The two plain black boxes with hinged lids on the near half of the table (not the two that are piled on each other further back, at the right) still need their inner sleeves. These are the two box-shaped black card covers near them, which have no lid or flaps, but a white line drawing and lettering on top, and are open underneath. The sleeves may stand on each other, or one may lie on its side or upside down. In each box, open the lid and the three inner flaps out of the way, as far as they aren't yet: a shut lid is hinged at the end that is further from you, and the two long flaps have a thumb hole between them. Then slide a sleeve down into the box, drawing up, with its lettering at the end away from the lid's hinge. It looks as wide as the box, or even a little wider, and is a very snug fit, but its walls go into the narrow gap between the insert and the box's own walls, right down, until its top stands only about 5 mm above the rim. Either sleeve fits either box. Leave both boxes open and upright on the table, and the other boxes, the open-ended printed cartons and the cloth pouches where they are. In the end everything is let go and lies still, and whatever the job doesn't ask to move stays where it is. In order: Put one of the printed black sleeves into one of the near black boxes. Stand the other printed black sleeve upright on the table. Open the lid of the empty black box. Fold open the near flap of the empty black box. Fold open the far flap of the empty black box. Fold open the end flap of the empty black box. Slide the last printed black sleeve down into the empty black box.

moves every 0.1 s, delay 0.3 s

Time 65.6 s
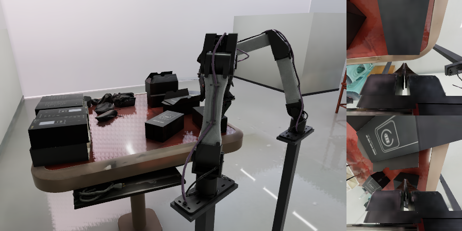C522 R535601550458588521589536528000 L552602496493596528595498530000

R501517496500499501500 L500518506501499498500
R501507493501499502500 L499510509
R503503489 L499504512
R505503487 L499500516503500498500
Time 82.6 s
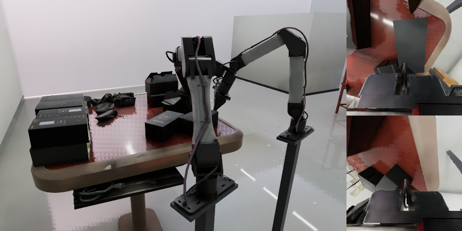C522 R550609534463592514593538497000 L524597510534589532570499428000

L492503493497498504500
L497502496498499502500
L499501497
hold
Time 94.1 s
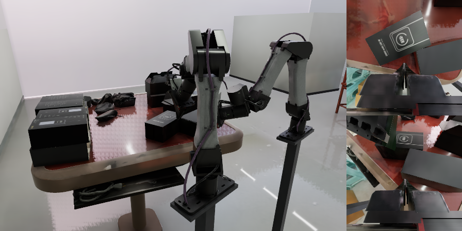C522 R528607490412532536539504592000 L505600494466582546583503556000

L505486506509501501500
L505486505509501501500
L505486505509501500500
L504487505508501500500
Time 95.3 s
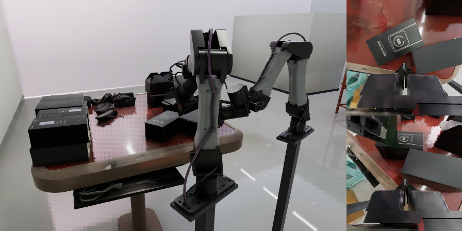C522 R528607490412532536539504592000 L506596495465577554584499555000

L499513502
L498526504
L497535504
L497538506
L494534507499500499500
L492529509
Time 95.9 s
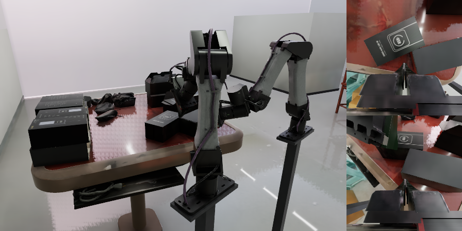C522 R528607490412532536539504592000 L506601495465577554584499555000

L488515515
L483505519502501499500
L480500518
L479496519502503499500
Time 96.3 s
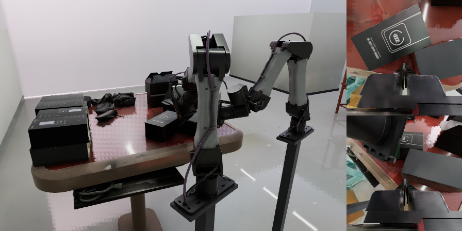C522 R528607490412532536539504592000 L505609496465577554583499556000

L476495519502504500500
L473498518501504500500
L469500517500504500500
L468500517500505500500
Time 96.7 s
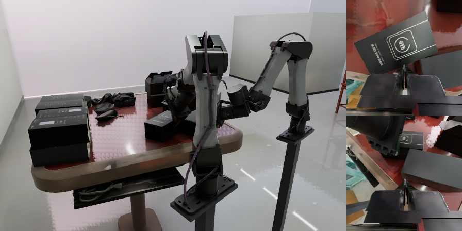C522 R528607490412532536539504592000 L499609498464576554582498557000

L467500518500505500500
L468500517501505500500
L478500515501505500500
L480501513500505500500
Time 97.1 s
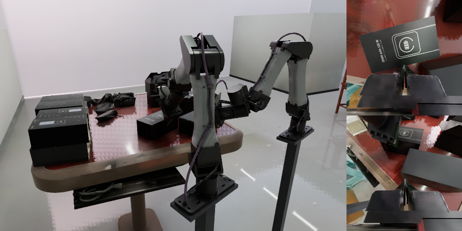C522 R528607490412532536539504592000 L488609500463577553581499558000

L482501512499505499500
L480501512499505499500
L481502509499504499500
L485503507498504499500
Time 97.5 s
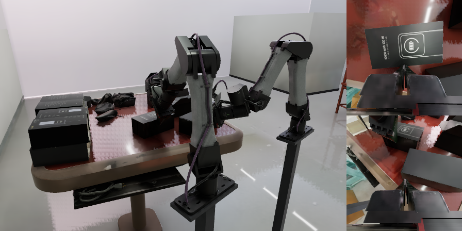C522 R528607490412532536539504592000 L482609502463576553582499558000

L488504507498504499500
L489504507498504499500
L488505505498504499500
L488505505498504499500
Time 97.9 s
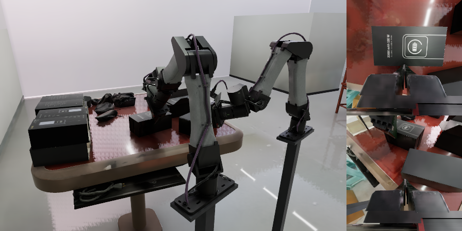C522 R528607490412532536539504592000 L477608503463576554582499558000

L489505505498503499500
L492504506498503499500
L495504505498504499500
L496505505498504499500
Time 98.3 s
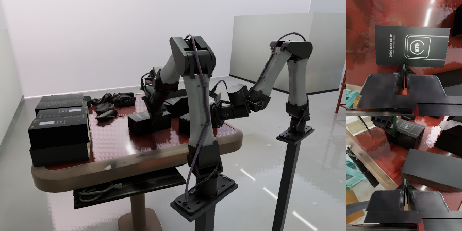C522 R528607490412532536539504592000 L474608504463576554582499558000

L497505504498503498500
L497505504498503498500
L497505504498503498500
L498505502498503498500
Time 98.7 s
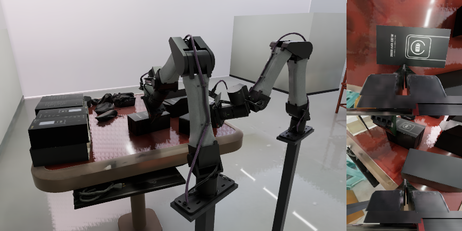C522 R528607490412532536539504592000 L473608504463575554582500557000

L500505499498502499500
L501504498
L501502499
hold
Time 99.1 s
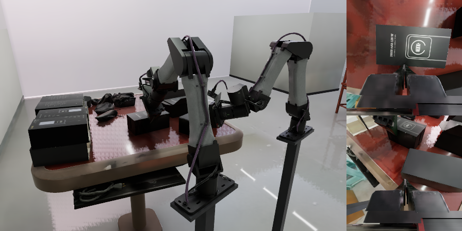C522 R528607490412532536539504592000 L472609505465576554583499555000

hold
hold
hold
hold
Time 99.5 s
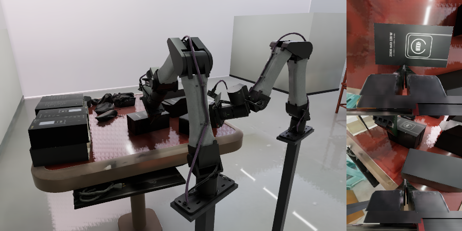C522 R528607490412532536539504592000 L473609505465577554584499555000

L508498489498500499500
L516497477497501497500
R501501501501501499500 L517480474496500494500
R502502501 L515462474497498491500
R502503500509499495500 L523459487495498486500
R503504498517497491500 L530465498494496482500
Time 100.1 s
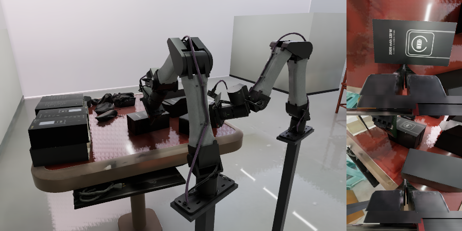C522 R528607490412532536539504592000 L475610501468580551584500554000

R503504496525495487500 L544480505491495477500
R502503494530493485500 L554498506486494472500
R500503493532492484500 L563511509483495468500
R501504496534491483500 L566512508482494467500
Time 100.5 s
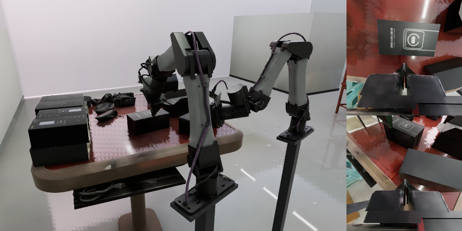C522 R529606491413532539539493592000 L478595503475583550582491557000

R500503497534492483500 L561507508484492469500
R499501496534492485500 L558503510485492471500
R497499495534492485500 L545513505488493477500
R497499495534491486500 L532524500490495483500
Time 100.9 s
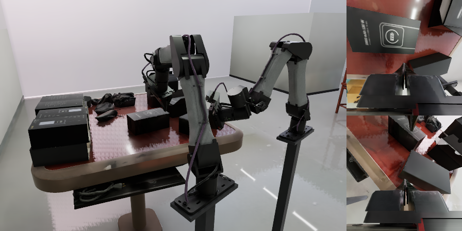C522 R530606490414531541529463588000 L494597511498592540575475561000

R495497495534492486500 L520527492491496488500
R495496495534492487500 L512525491493496492500
R493496495533491487500 L510524490494497494500
R493495496533491487500 L508525490494498495500
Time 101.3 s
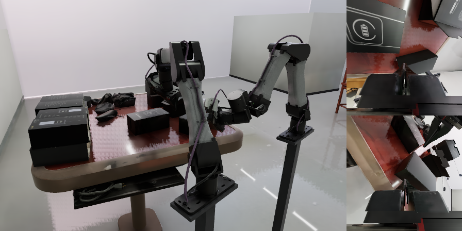C522 R530606490415530543514434574000 L503600516511593535568467566000

R493496497533491487500 L506519494496498496500
R494496496533491487500 L505515497497498496500
R494497496534491486500 L506513497498498497500
R495498496534490485500 L507512497498499497500
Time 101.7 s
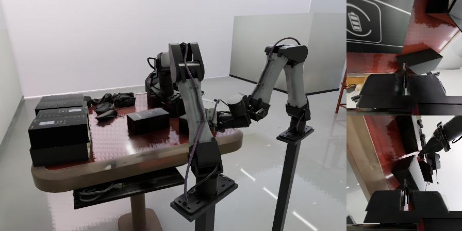C522 R529605490415528546499413550000 L504604513514594531566468568000

R496498495525493489500 L507511497498499497500
R496499494516495494500 L506510497498499497500
R497500494509497497500 L505508497498499498500
R498502494505498499500 L503506499
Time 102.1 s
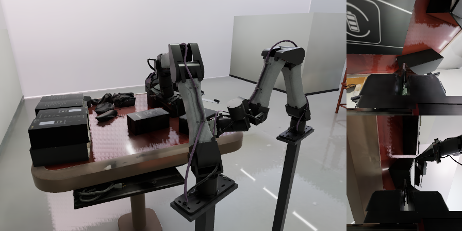C522 R528604491415525546483404521000 L504605513515594530566468568000

R498503494504498499500 L502503500
R498503494503498499500 L500502500
R498503495
R498501497
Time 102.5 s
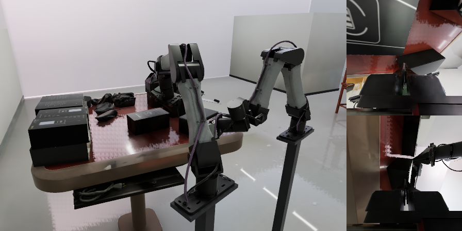C522 R528603490415524547481403515000 L505607513516594529564467569000

R498499498
R498499499
R499499499
hold
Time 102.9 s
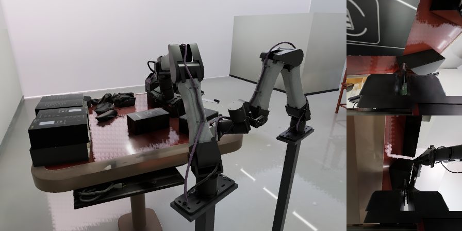C522 R528604489414524546480403513000 L505607513516594529564467569000

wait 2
R497499501 L505498497499501500500
R495497502 L509496495499502499500
R493498503499500500500 L510496496500502500500
R494501505 L510496497
R495503505 L511494497
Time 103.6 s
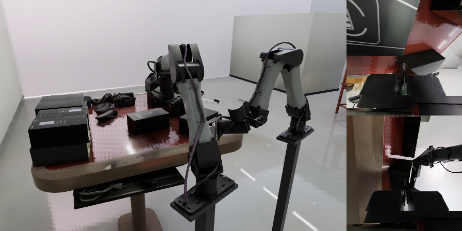C522 R527603489414523546481403513000 L505608513516594529564468569000

R496505506 L510490497
R496505505 L509489497503501500500
R497504504 L509484498503501500500
R497502503 L509480498503501500500
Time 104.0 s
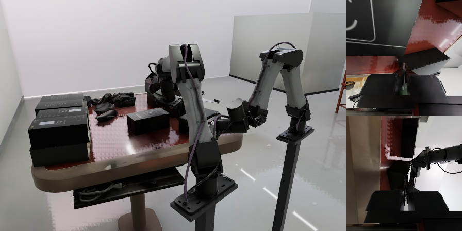C522 R526603489414523546482403514000 L508611510518595525565469570000

R497502503 L509480497503501499500
R497502503 L509476497
R497502503 L510473496
R497502503 L509469497
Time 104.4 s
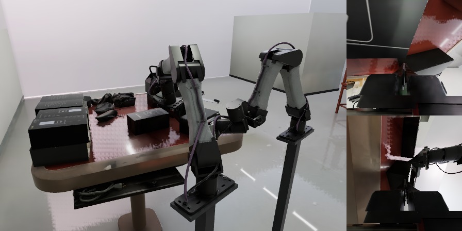C522 R526603489414523546481403514000 L508612510518595525565469570000

R498502503 L509467496
R499501503 L509464496
R499501502 L510461496
R500501502 L510463494
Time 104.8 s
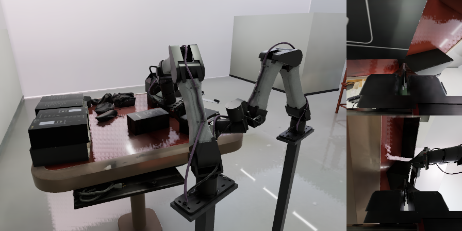C522 R526603489414523546481403513000 L508612511518595526565469570000

L511463492
L511463491
L510462491
L510463491
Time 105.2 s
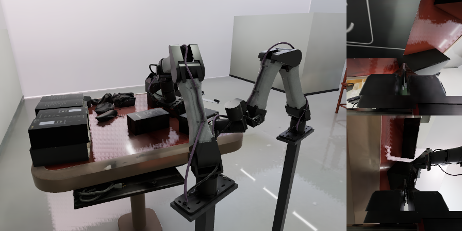C522 R525604490414524545480403514000 L507610512517595528565468569000

L510466492
L510468492
L510469492
L510470492
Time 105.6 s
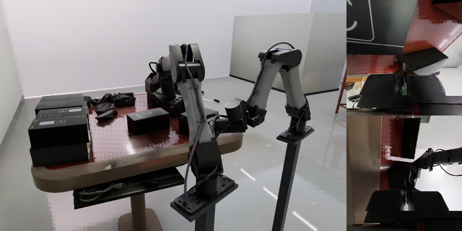C522 R525604490414524545480403514000 L507608512517595527565468569000

L510470492
L510473492
L509480493
L506492495
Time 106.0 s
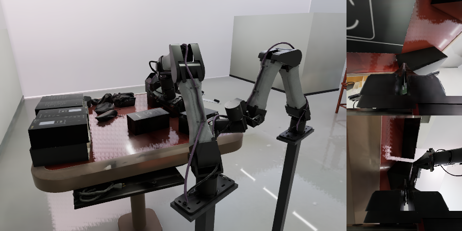C522 R525604490414524545480403514000 L508606512517594528565468569000

L503503495497501499500
L499507498
L499507498
L499507499
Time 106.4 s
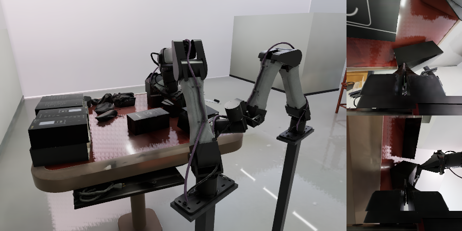C522 R525604490414525545479403513000 L510599511518594530565466567000

L498508499
L498508500
L498507500
L499507500
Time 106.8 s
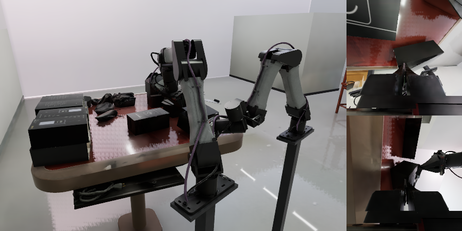C522 R525604490414525545479403513000 L510599510519594529565466568000

L499507500
L498507500
L499506500
L499505500
L499504499
L499504499
L499504499
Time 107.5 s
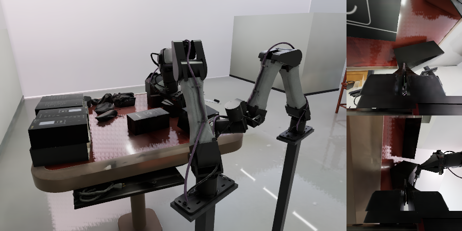C522 R525604490414524545479403513000 L510599510519594529565466568000

L499503499
L499503499
L499503499
L500502499
L500502499
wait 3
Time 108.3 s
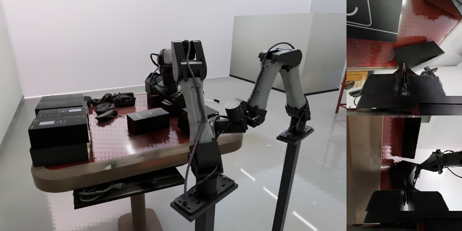C522 R525604490414524545480403513000 L510600511519594529565466568000

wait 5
L502500499
L502500499
R501500500 L498501502500499500500
R502501500 L495503506501499501500
R502501500 L493504507
R502501500 L492504508
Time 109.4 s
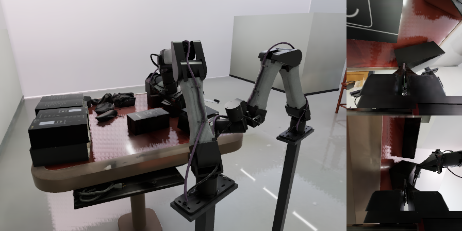C522 R525604490414524545480403513000 L509600511518594528566467568000

R504499501 L493500509503499501500
R506497502501500501500 L494496510504499501500
R507494503 L494492511505499501500
R507492504502501501500 L494490511505499501500
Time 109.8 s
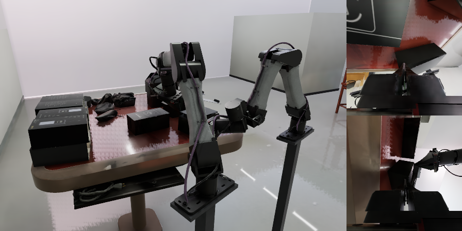C522 R525604490414523545481403514000 L508605511517595526565469569000

R507491504 L494489511505499501500
R507488504 L494487511506499501500
R507486504503500500500 L495485511506499501500
R506486503 L495484511506499501500
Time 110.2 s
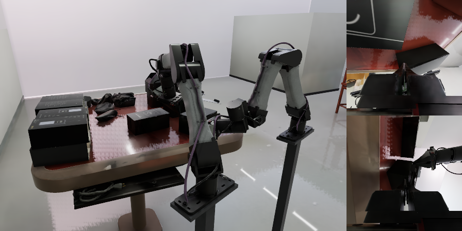C522 R526603490414522545483403515000 L508606510518595524565470570000

R505488502 L495484511507499501500
R504490502 L494486512507499502500
R505493502503499499500 L495489511506499502500
R505494501502499498500 L495489510506499502500
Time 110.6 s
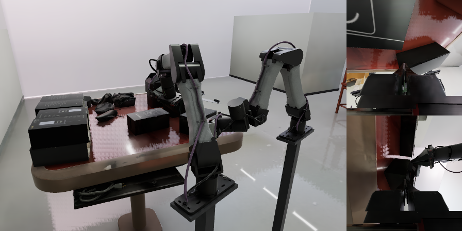C522 R527601491414520546484402514000 L508606510518595524565470570000

R504494501502499498500 L496491508505499501500
R504494501 L497494505503499501500
R503497501502499498500 L499495504503500501500
R503502501502499497500 L499495504503500501500
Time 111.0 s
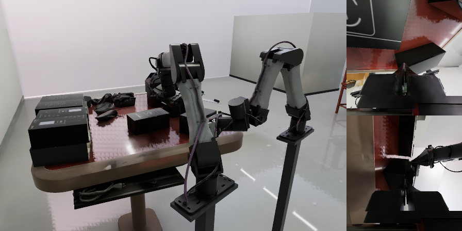C522 R527600491413519546485402514000 L508604512518595526565469569000

R502505500502499496500 L499495504
R501505500502500497500 L499496503
R500503499 L499496502
L499496501
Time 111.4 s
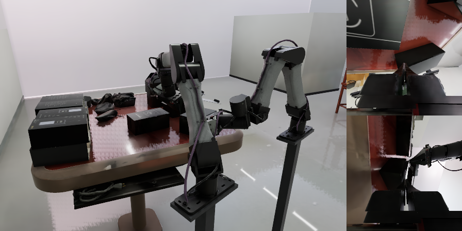C522 R528598492413519546485402513000 L507604512517595527565468569000

L500496500
L500496500
L500497500
L500497499
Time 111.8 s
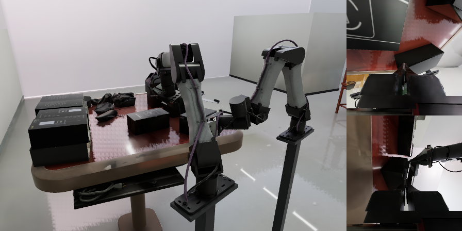C522 R528599492414520546483402511000 L507604513517595528565468568000

hold
hold
hold
L500502499
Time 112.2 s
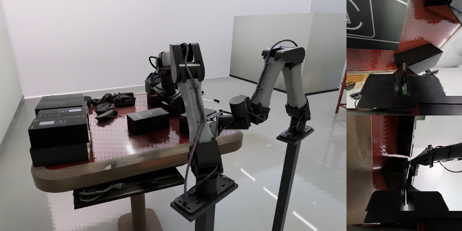C522 R528599492414520546483402511000 L507603513517594529566467568000

L500502499
L500502499
L500502499
L500502499
L500502499
R500502502499499500500 L496500499498499500500
R500505505 L492498499497499500500
R496504505 L487490500500500506500
R492503505 L481487500502500512500
R490501506 L480490491501502519500
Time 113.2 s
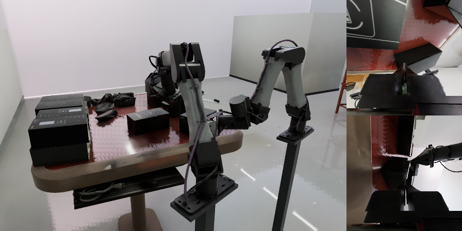C522 R528599492414520546484402511000 L507601514516594530566467568000

R489498505 L479486486503503524500
R490495506499497499500 L478483482504504528500
R490493506500497499500 L477482485505505530500
R492490507498498500500 L480486487505506529500
